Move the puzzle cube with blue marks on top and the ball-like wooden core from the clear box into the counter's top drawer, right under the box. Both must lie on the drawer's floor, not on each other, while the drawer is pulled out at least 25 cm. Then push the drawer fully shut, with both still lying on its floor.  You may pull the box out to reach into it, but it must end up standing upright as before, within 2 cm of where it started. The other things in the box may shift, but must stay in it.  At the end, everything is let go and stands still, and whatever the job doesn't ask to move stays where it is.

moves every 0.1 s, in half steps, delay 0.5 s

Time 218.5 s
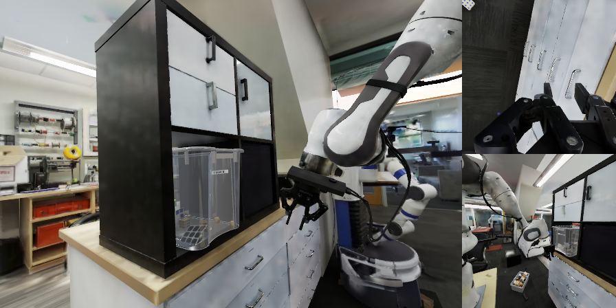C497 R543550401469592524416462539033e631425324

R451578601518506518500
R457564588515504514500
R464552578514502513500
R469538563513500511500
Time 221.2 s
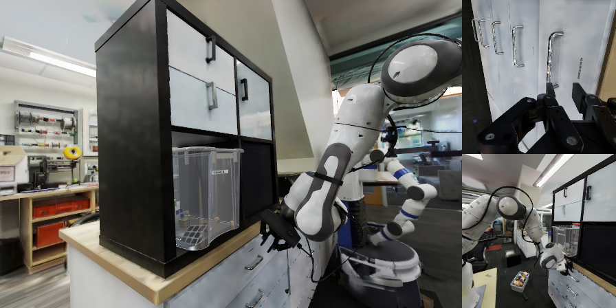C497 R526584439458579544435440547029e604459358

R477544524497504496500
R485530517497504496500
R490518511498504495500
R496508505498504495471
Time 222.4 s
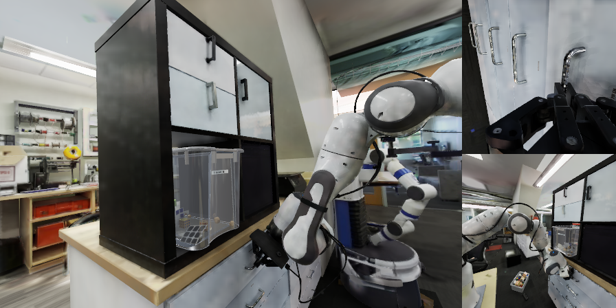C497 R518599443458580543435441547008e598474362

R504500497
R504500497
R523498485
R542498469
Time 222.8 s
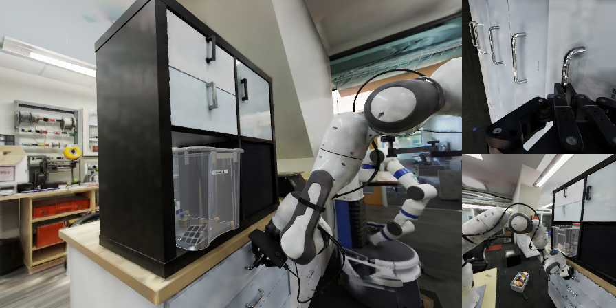C497 R518599444459581543435441548008e597474361

R566498452497500496492
R590498435495500493492
R606498425493500492492
R617498415492500489493
R623498411492500489492
R623498411492500489493
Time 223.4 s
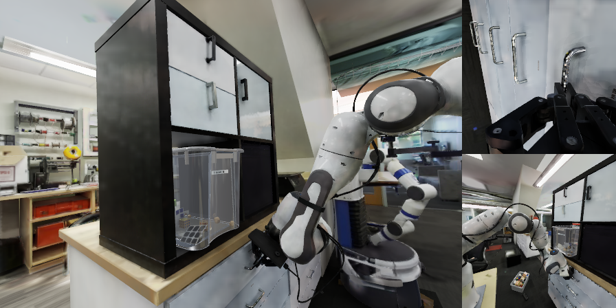C497 R518599443459581543435442548008e597473361

R623498411492500489493
R623498411491500491493
R620498414491500491493
R620498414491500491493
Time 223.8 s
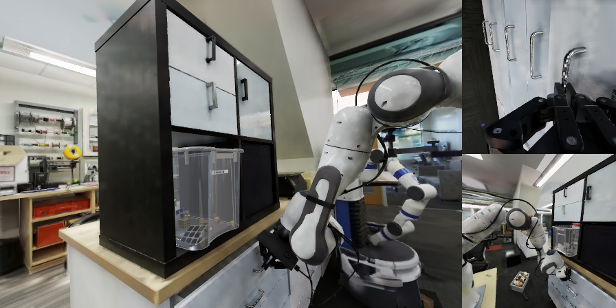C497 R528599436462583541433445549008e599467359

R620498414491500491493
R616498416493500492493
R616496416494500490493
R615496418494500490493
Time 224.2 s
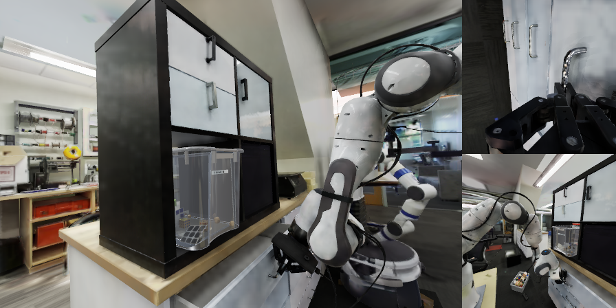C497 R541599427466586539430449551008e603460357

R610496420494500490493
R591496436495500493493
R582496442495500493493
R571496450495500496493
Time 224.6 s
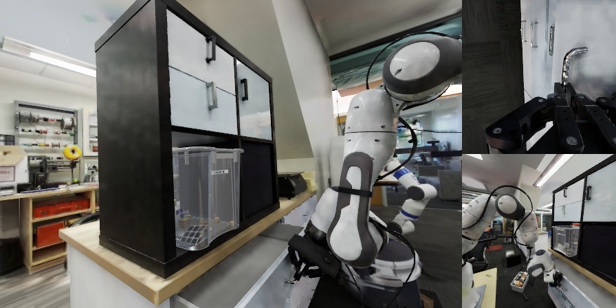C497 R553599418470588536428454553008e607454356

R563496457
R557496461497500496493
R551496465
R547496467
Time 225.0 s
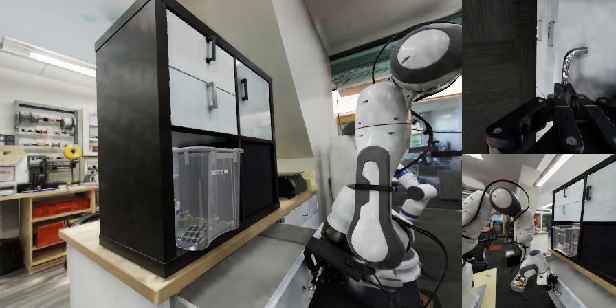C497 R562599411473590534427458554008e609450354

R546496469
R547496467
R547496467497498496493
R547496467
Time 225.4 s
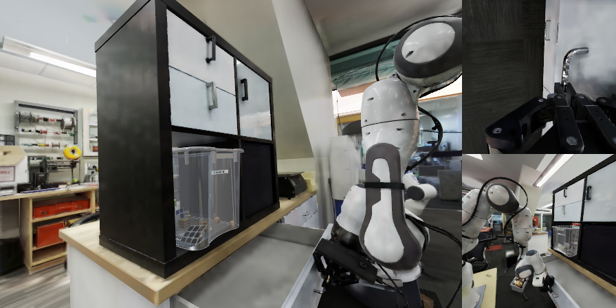C497 R568599407475591533426460554008e611448353

R544496470
R540496473
R536496475
R534496476
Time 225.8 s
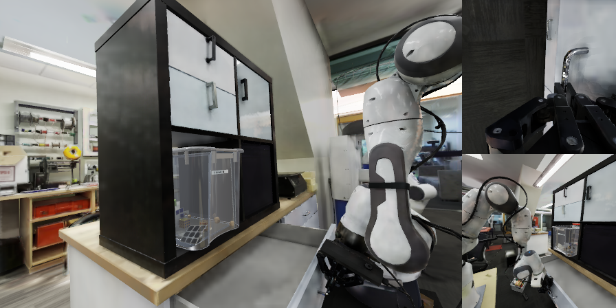C497 R570599405475591533426460554008e611448353

R533496478
R527496482
R520496487
R512496495
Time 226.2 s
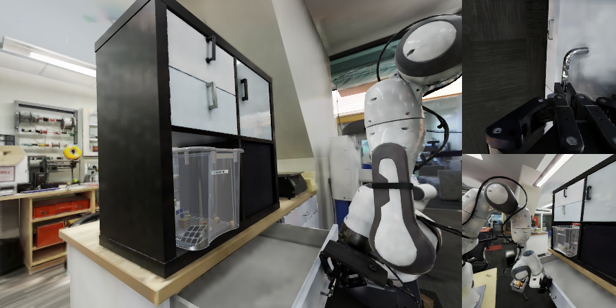C497 R572599404475591533426460554008e612448353

R503496499
R499496502
R498496504
R498496504
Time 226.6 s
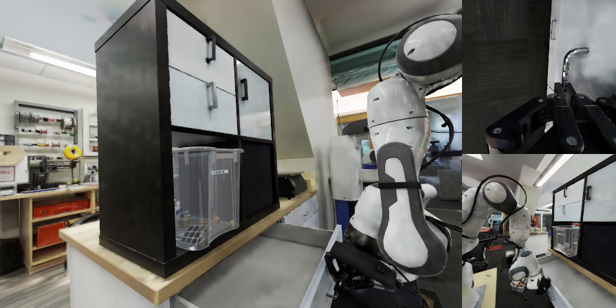C497 R575599402475591532426460554008e613447353

R498496504
R498496504
R498496504
R498496504
R498498504
R498498504
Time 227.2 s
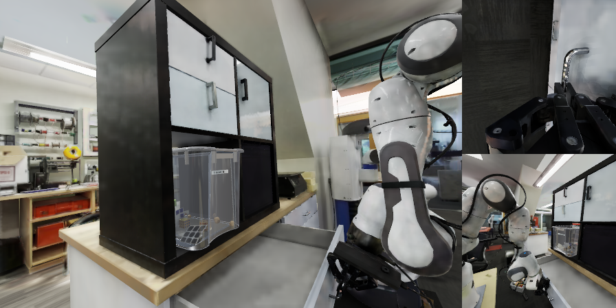C497 R576599401475591532425461553008e614447353

R498498504498504499514
R498498504498504499513
R498498504498504499513
R489494508503504504500
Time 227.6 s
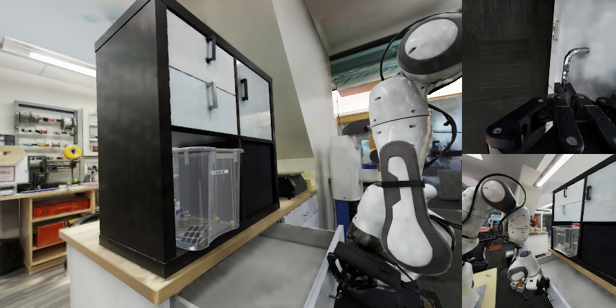C497 R576599401475592532425461553008e614446353

R485496513507504508500
R500500500500500500500
hold
hold
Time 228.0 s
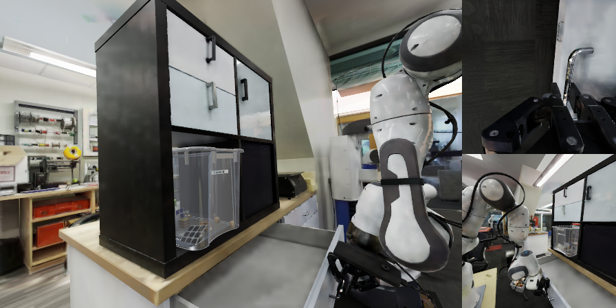C497 R578599400479594528423466555022e615445352

hold
R506472492501502503500
R512444484503502504500
R511408477503502504500
R512370470504504506500
R501324465502502505500
R501324465502502505500e607372348
R501324465502502505500e606372347
R501324465502504505500e606372347
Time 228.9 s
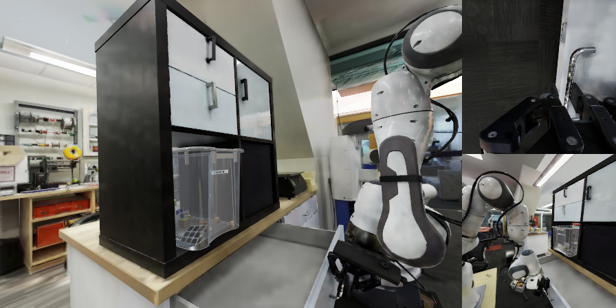C497 R578599400479594527423467555022e615444352

R500326464502504505500e606372347
R500326464502504505500e607374348
R500326464502504505500e609374349
R500326464502504505500e609374349
R500326464502504505500e609374349
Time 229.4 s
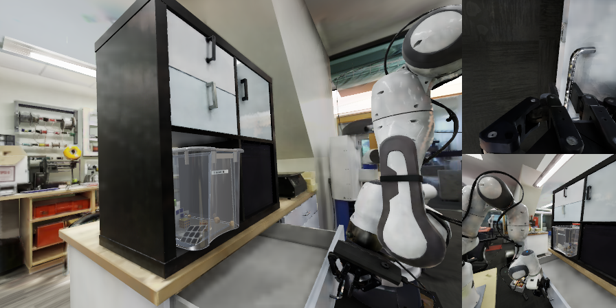C497 R578599400479594527423467555022e615444351

R500326464502504505500e608374350
R500326464502502505500e608374350
R500326464502502505500e608374350
R500326464502502505500e608374350
R500326464502502505500e608374350
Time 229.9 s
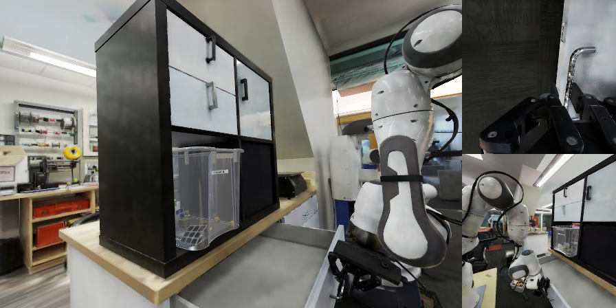C497 R578599400479594527423467555022e615444351

R500500500500500500500
hold
R500502500
R502512501
R502512501505502504500e490518515
R501512503509502509500
R501512503514504513500
R498512504516504517500
R498508504516504517500
R496504505514504516500
R492498503515502514500
R488490501514500513500
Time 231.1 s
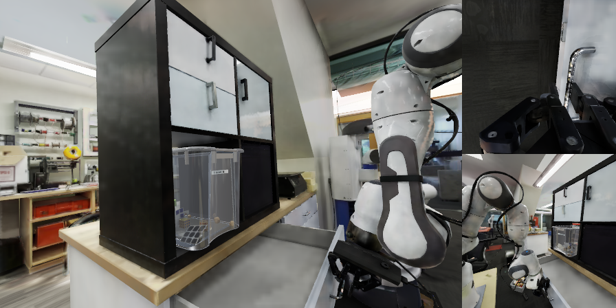C497 R578599400479594528423467555022e615444351

R485490504515500514500
R481492506515498514500
R477496507514498513500
R474500507514498513500
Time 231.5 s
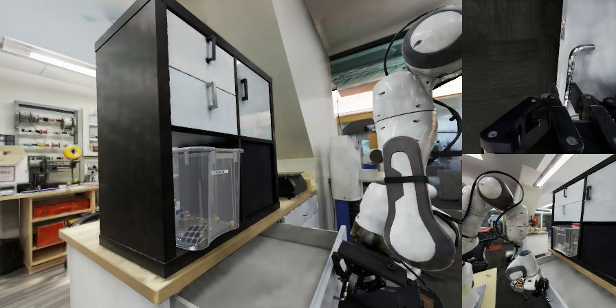C497 R581599398479593529425466556021e615444351

R474502507514498513500
R471504508513498515500
R471504508513498515500
R471504508514498513500
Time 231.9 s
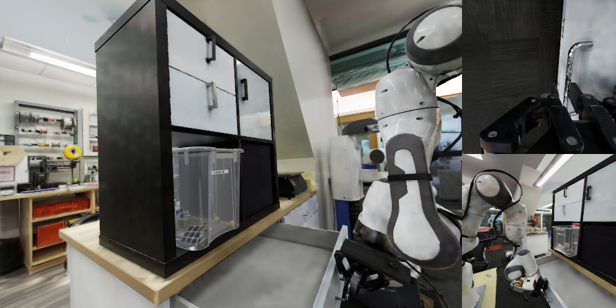C497 R582597398479593529425466556021e616443350

R471502508512498512500
R473502509510498512500
R475500510508498511500
R479498512509498509500
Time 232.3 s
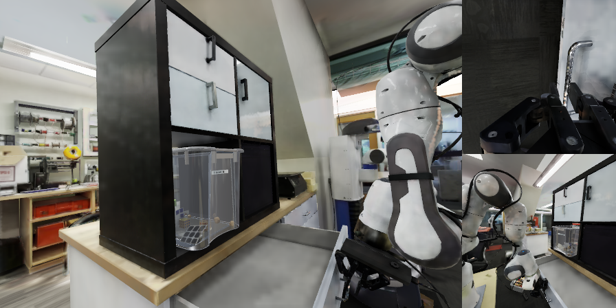C497 R582597398479593530425465556021e616443350

R481494515507498508500
R485492517506498505500
R487488518505500504500
R490486520505500503500
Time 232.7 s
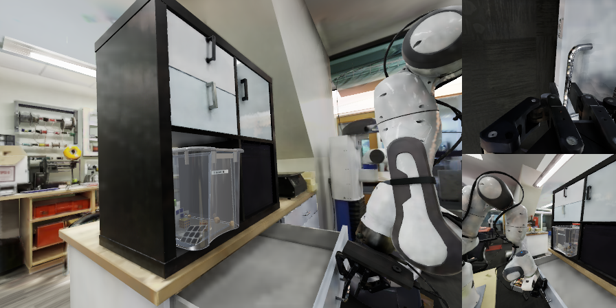C497 R581598397477592532426462555021e615445352

R492484516
R494486513
R497490510
R497490510
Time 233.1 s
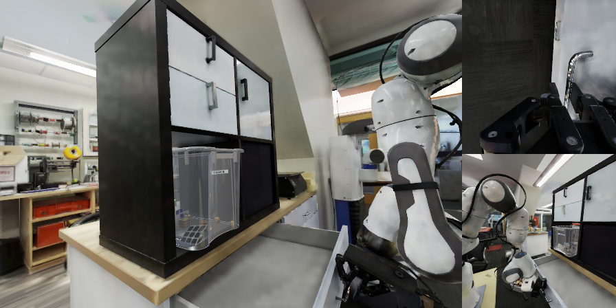C497 R580599397474591533426460554021e614447354

R498490508
R498490508
R499492506
R499492506
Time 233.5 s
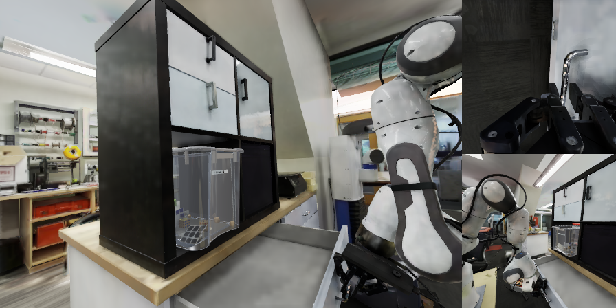C497 R579599398474590533427459554021e614447354

R500494504
R501496503
hold
hold
R502502496
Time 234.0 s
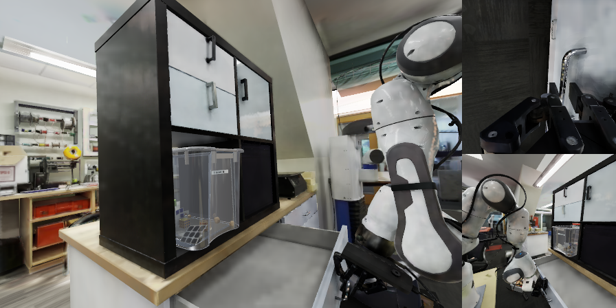C497 R579598399473590534427458554021e614447354

R502502496
R502502496
R502502496
R502502496
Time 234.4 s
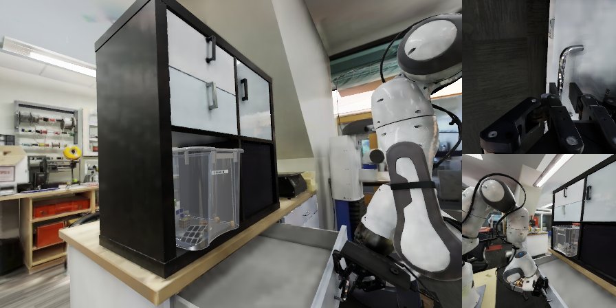C497 R579597400473590535427457553021e614446354

R502502496
R502502496
R506496492
R508490488
R511482486
R515478483
R515482483
R518488482
R517496484
R515500483
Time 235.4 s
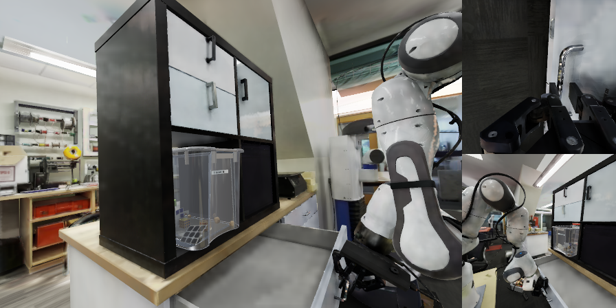C497 R578597399473590535427458553021e615446353

R514502485
R513504486
R512502488
R508500493
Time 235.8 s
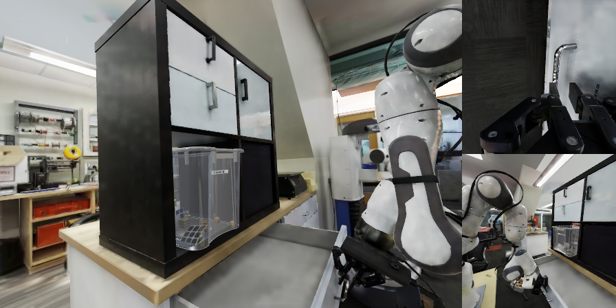C497 R578594399473590535427457553021e616444351

R504498497
hold
hold
hold
